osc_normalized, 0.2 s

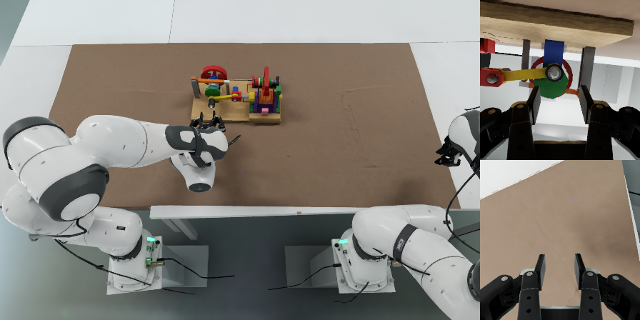R 253 -655 129, 2 3 -100, -92 38 0, 38. L 454 144 94, 96 1 -27, -4 99 -10, 46. Camera -179 1 1049, 42 2 -91, 0 -100 -2

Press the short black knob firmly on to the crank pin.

[-0.049, -0.072, 0.003, -0.003, 0.004, 0.006, 0.14, 0.026, -0.002, -0.007, -0.001, 0.004, -0.002, -0.05]
